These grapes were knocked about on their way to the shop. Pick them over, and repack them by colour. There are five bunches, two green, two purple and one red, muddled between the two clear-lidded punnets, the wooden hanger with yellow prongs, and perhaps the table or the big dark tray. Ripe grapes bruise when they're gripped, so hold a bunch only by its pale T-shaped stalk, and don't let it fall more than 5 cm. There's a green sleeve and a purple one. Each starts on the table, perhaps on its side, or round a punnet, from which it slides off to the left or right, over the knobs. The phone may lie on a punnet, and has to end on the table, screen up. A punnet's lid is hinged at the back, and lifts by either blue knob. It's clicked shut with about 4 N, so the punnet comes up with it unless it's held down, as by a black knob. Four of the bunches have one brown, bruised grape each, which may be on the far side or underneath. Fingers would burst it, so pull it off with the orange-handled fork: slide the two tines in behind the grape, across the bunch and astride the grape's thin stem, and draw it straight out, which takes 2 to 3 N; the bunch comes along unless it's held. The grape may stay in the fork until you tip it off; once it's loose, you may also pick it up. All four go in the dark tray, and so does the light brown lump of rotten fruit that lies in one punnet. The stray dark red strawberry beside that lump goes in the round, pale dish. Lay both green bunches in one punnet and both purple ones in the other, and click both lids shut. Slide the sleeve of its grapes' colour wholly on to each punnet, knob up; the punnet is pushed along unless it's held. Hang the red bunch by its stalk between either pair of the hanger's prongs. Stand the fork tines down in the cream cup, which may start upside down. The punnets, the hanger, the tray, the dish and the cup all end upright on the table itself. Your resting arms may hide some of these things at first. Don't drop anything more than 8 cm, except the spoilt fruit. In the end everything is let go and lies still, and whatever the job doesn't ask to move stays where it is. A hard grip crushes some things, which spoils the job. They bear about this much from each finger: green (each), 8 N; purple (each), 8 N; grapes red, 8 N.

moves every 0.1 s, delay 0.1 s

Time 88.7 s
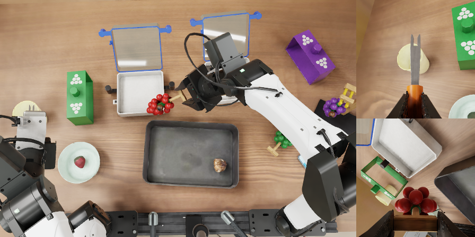C573 R506689323432573509552557437036 L416672294468563571589546499015

R542528458530461517500 L553500507490547527490
R530534463523467515500 L552504507490546527490
R522535467519472513500 L551506508489546526490
R506515480515480510500 L551505508490545526490
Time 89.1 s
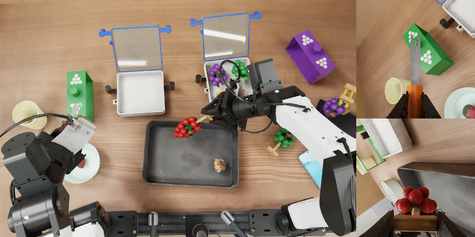C573 R519699314421562501558575467036 L434672297492565576561564452015

R498501487511487506500 L551504509490545526490
R494492493508492505500 L551505508491545526490
R495493494505495504500 L551504508492545526490
R496494494503496503500 L552504507493546526490
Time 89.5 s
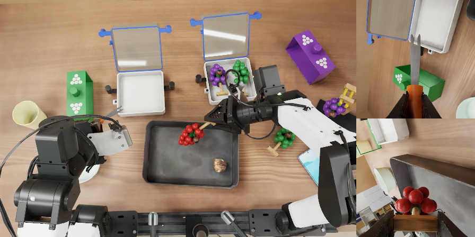C573 R519701312419559498558578478036 L453671301513572568512567427015

R496494494503497503500 L554503506494547526490
R496494494502497503500 L553505505494546524490
R497494494502498503500 L552506504494546523490
R498495495502498502500 L549510503494544521490
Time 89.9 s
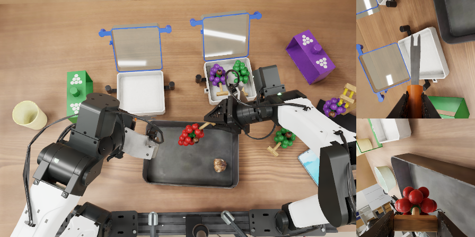C573 R519700312419558498557579479036 L472672305524582552459557429015

R499497496 L548513502495543520490
R499499496 L540519499496532515490
R500501497 L533525496497523510490
R500501498 L518519496498512505490
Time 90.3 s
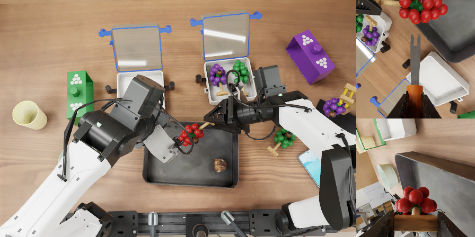C573 R519699311418557498556580481036 L488676306527588538427545448015

L506513497498506503490
L499511496498503503490
L499511496498502503490
L498511496497502503490
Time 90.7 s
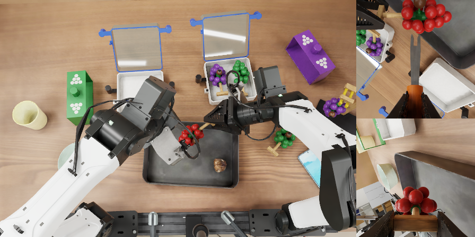C573 R519699311418557498556580481036 L490677306527588539425545451015

L498511496497501502490
L498511496497501502490
L498509497497501502490
L499505498
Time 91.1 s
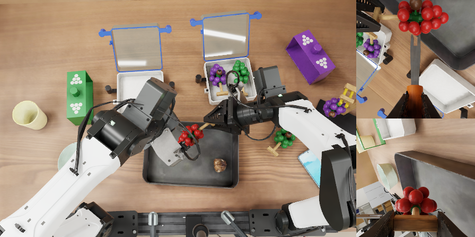C573 R518699311418557498556580481036 L489679306526589537424542451015

L499503499
hold
hold
hold
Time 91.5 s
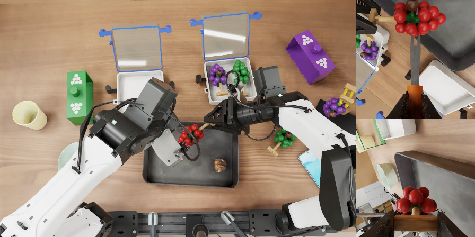C573 R518699311418557498556580481036 L489679305526590536423542452015

hold
L504504499
L507508500
L508509501
L507506501500500498490
L506504501
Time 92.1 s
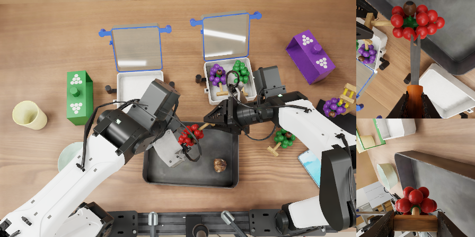C573 R518699311418557498556580481036 L491682305526590535422541452015

L507504501
L508505501
L509506501
L507505500
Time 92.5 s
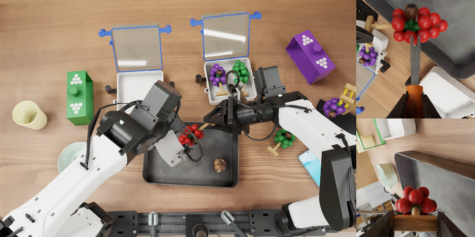C573 R518699311418557498556580481036 L492684306527590535422541453015

L505502500
L504500501
L503499502
L503499502
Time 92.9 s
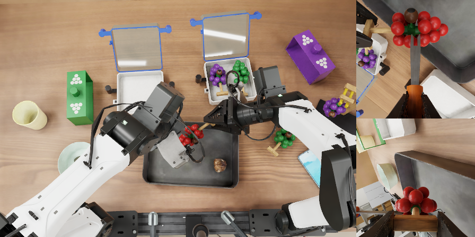C573 R518699311418557498556580481036 L493685305527590534422541452015

L503499501
L502499501
hold
hold
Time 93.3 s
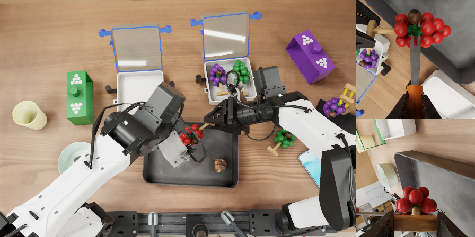C573 R518699311418557498556580481036 L494685305527590535423542452015

hold
L502503501
L504506500501499500490
L505510498
